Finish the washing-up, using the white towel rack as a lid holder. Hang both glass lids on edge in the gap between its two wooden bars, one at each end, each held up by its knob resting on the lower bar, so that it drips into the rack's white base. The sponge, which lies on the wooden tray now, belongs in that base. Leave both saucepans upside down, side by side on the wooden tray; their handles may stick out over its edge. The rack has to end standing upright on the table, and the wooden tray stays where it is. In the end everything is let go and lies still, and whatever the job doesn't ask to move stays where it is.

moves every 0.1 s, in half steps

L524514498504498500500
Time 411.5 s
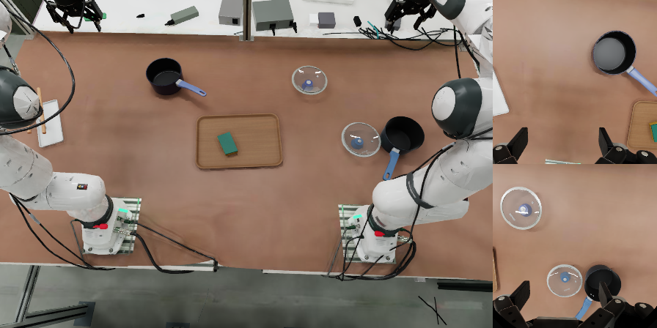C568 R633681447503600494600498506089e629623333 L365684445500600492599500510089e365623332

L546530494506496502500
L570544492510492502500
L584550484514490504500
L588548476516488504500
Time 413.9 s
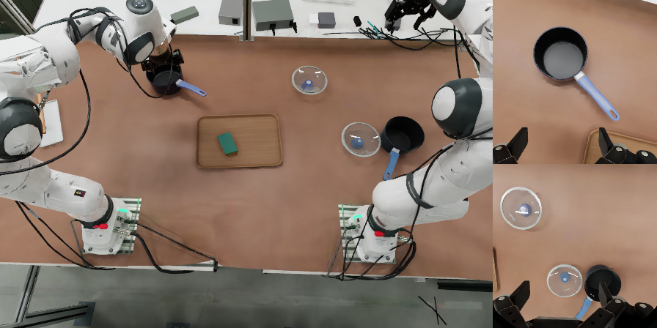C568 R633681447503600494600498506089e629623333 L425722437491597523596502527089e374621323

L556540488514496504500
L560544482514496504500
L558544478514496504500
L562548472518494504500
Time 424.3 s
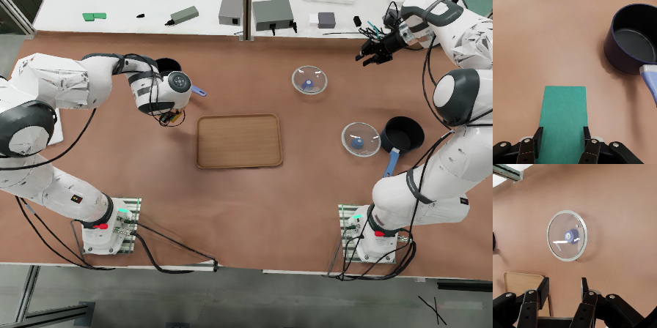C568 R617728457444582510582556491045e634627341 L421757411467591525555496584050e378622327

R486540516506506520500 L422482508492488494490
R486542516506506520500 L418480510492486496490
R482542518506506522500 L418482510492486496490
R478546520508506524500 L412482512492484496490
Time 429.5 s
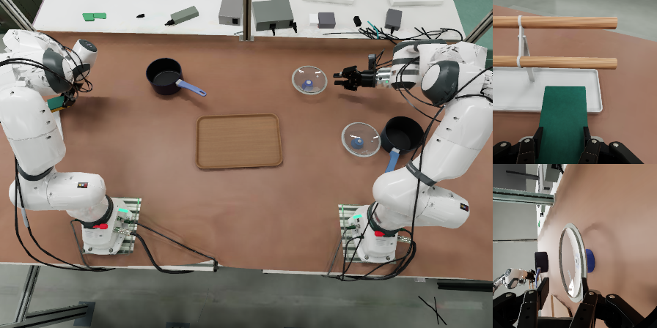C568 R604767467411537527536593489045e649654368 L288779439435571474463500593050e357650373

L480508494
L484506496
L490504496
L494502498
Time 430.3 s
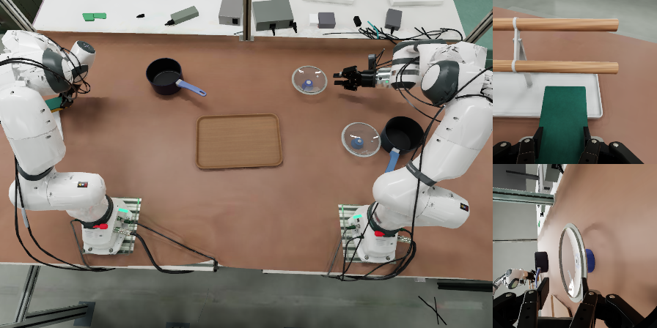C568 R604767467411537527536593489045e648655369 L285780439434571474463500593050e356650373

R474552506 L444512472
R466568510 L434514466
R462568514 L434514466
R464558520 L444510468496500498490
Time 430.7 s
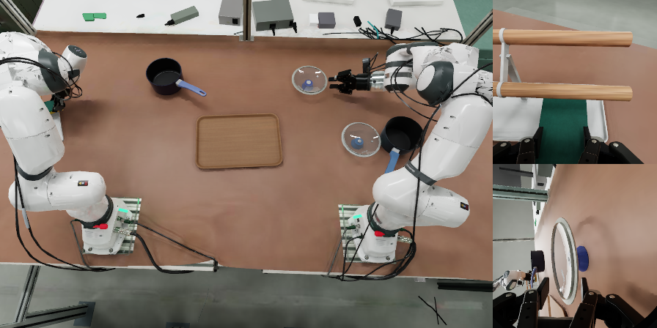C568 R600772466412539526536592487045e647657370 L277781435434570474463499593050e353651373

R468546526 L456508476
R480530526 L476504486
R482522526506500500500 L482508492
R484520524506500500500 L486510494
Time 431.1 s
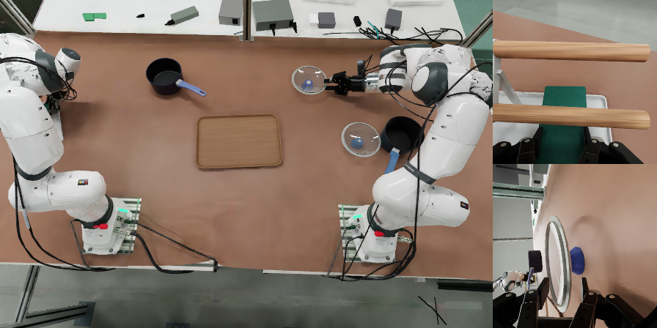C568 R596777467411539526536592487045e646660373 L271782432434570473461500592050e351652373

R482518522 L484512494
R482520522 L484512492
R482520520 L488516494
R482522520 L492516498
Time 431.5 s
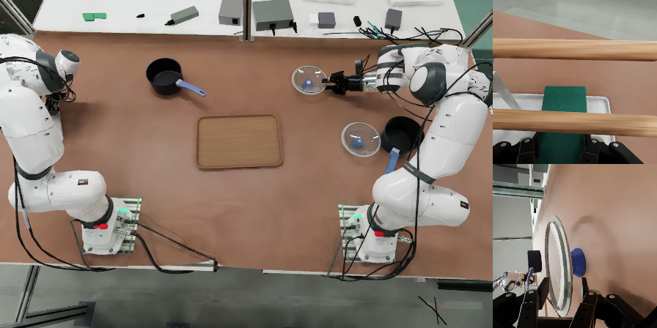C568 R594777468411539525537592487045e645661373 L269785430434570473462500592050e350653374

R482522520 L494518500
R484520520 L496516502
R490518520 L494512504
R494516518 L494508504
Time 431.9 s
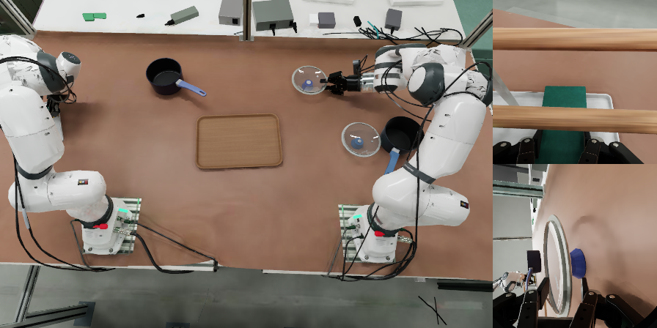C568 R592778468411539525537592487045e644662374 L269787430435571473462501593050e350654374

R496516518 L494504504
R498514518 L494502506
R498514518 L494502506
R498514514 L494502506
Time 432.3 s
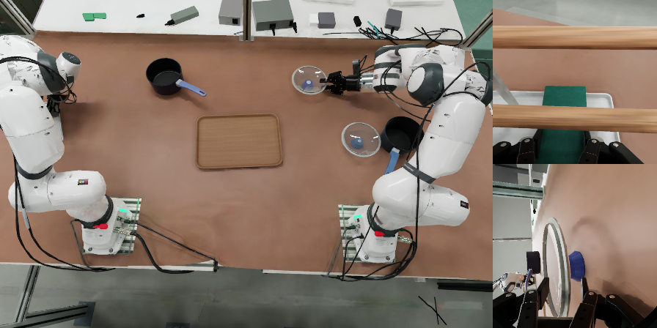C568 R592779469412539526537592488045e644662374 L270787430435571473462501593050e350654374

R498510510 L494502506
R500504506 L494502504
L494500504
R504494500 L496500502
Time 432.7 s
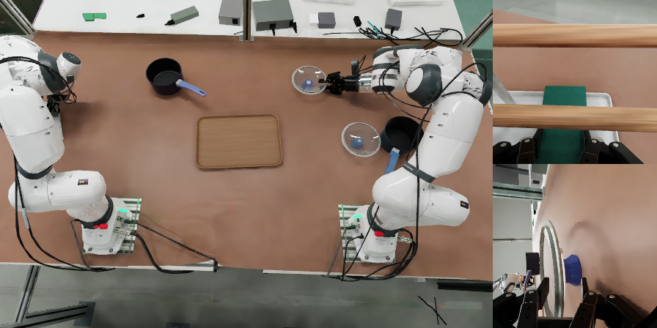C568 R591781470411538527537592489045e645665375 L269787431434570473463501593050e349654375

R504492498
R502494496
R500496496
R498496494
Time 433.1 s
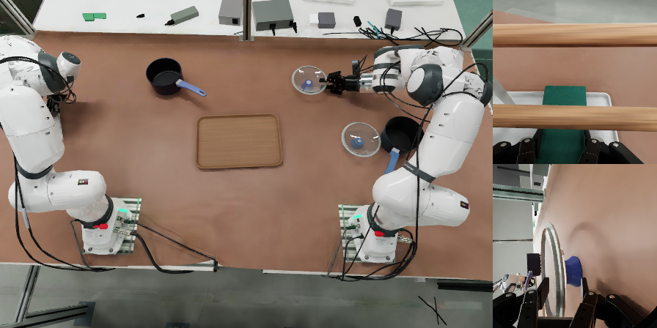C568 R592780471411538527536593489045e645665375 L269787431434570473463501593050e349655375

R498498494
R498498494
R500498494
R500498494
R500498494500500500460 L502498498500498500528
R500498494500500500460 L502498498500498500528
R500498494500500500460 L502498498500498500528
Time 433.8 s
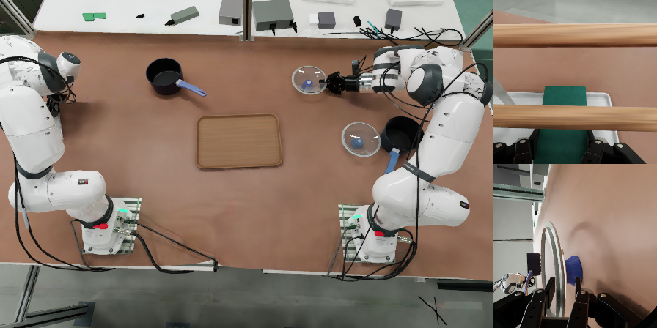C568 R591780471411538527536593489022e645665375 L269787431434570473463501593064e349655375

R500496496500500500471 L502498498500498500521
R500496498500500500486 L502498500500498500507
R500496498500500500489
R500496498500500500489
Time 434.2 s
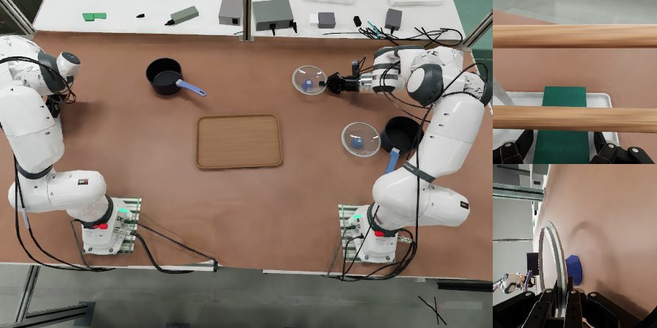C568 R591781470411538527536593489011e645665375 L268787431434570473463501593078e349655375

R500496498500500500489
hold
R502496502
R502496502 L504502500
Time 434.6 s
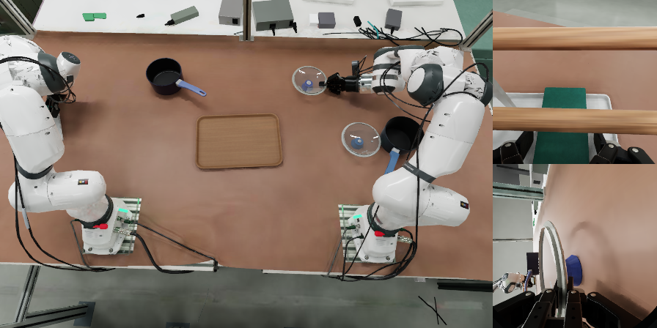C568 R591780470411538527536593489011e645664375 L268787431434570473463501593078e349655375

R502496504 L504502500
R502480504 L520484506
R502464502 L536468512
R496448502498500500490 L560454522
R492434498494502500490 L578444528
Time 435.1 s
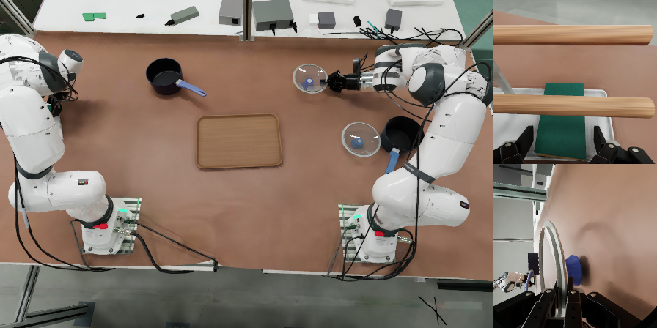C568 R592778471412538527537592490011e645662374 L271785432434570472462501593078e350654375

R490442496492502500490 L572448522
R478446494488502500490 L576450522
R468452494484502500490 L578456520500502498500
R458458494480504498490 L584458520
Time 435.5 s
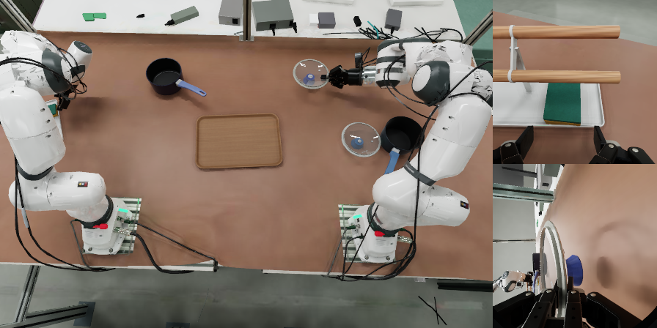C568 R590768470412539527537592488011e643656371 L283779438434570472463501593078e356651373

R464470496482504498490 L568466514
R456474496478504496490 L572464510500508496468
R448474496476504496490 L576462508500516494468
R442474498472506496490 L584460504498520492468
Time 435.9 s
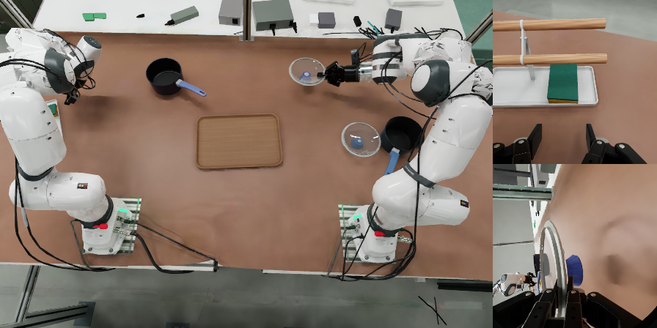C568 R585764470413541526537591481011e640652369 L293776442434570475466502594059e359649372

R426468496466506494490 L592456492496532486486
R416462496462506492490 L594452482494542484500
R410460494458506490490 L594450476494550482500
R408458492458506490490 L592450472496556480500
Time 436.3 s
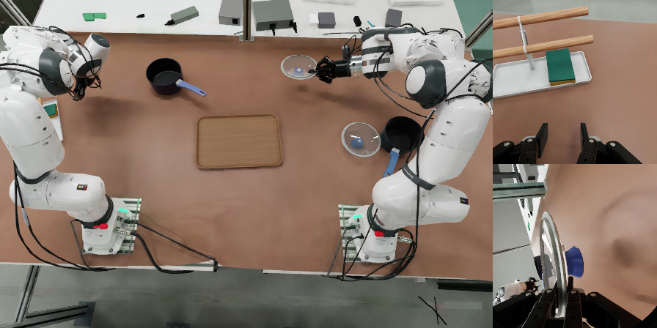C568 R572758469414547521537585463011e633648367 L308771444435574484485507599045e363642366

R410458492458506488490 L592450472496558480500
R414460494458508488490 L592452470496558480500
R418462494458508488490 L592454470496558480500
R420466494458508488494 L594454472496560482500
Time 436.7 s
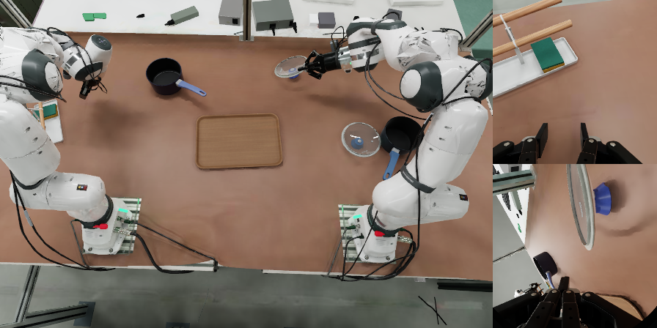C568 R558750467416553515538575446001e626644363 L321766443441581498512511599045e363634356

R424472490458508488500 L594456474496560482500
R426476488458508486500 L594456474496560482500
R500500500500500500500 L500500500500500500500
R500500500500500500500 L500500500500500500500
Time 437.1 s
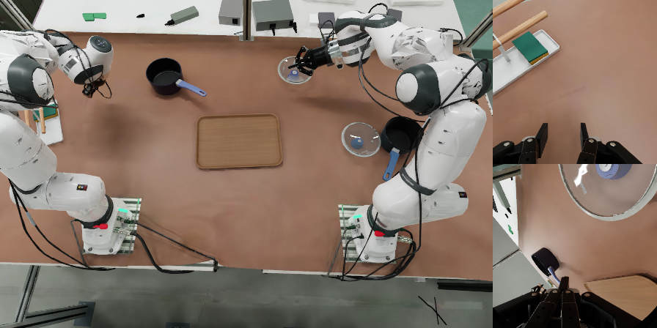C568 R549745464418556509538566436000e622642361 L330762442446584507530512595045e364629348

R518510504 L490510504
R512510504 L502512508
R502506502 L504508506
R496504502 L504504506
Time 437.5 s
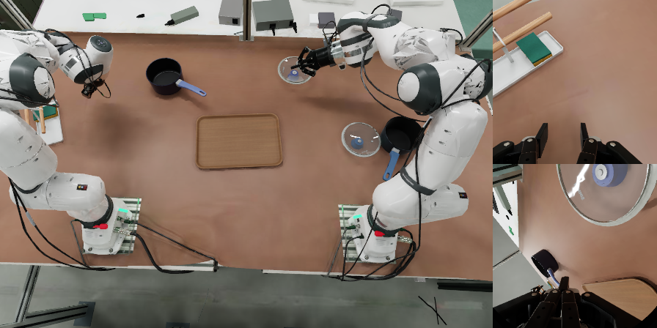C568 R551746465418556510538567436000e623642361 L329763442445584505528513595045e364629349

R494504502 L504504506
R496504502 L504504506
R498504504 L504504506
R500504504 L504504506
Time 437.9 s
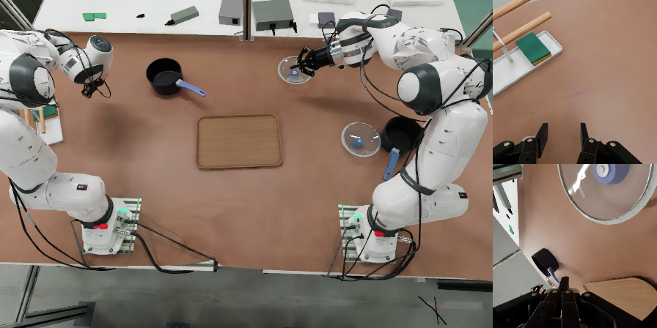C568 R551745464418556510538567436000e623642361 L329763442446584506529512595045e364630349

R502506504 L502504504
R500506504 L502502504
R500506504 L500502502
R498504502
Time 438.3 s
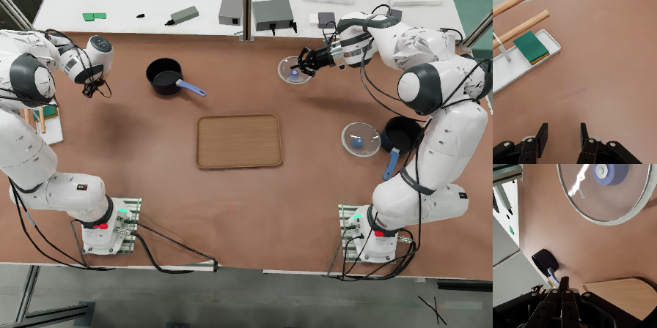C568 R551746464418556510538567436000e623642361 L329763443446584506529512595045e364630349

R498504502
R498502504
R498500504
R498498504
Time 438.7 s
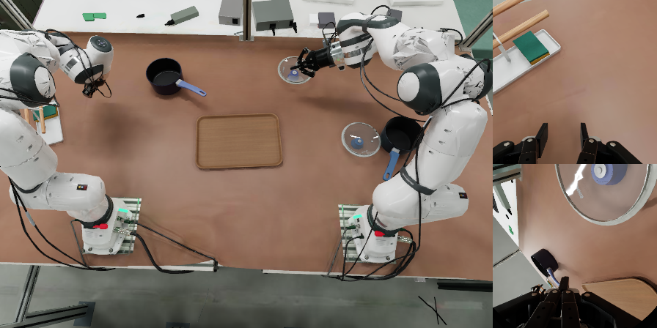C568 R551746464418556510538567436000e623642361 L329763443446584506529512595045e364630349

R498496506
R498498506
R498498504
hold
hold
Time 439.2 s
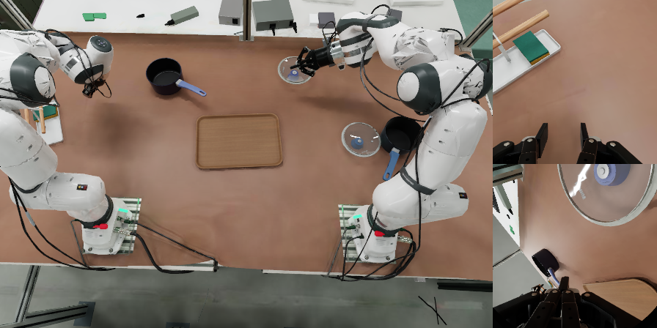C568 R551746465417556510538567436000e623642362 L329763443446584506529512595045e364630349

hold
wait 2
R520490506506502500540
R542482512514504500540
R568474518522506500540
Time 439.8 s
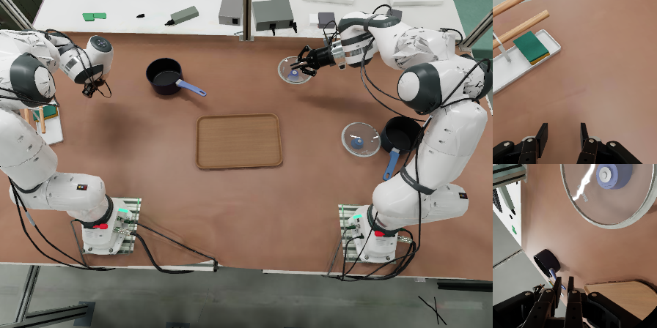C568 R553745467417554512537570438019e624642362 L329763443446584506529512595045e364630349

R590470520528508498532
R592468514530508496520
R594486508532508496508
R594504502534508494500
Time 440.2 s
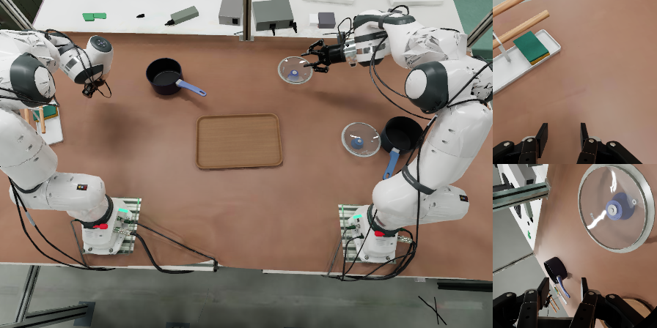C568 R565743473417550523533579449045e628641361 L329763443446584506529512595045e364630349

R582516496530508494500
R574540494530510492500
R564558494530510492500
R556568494530510492500
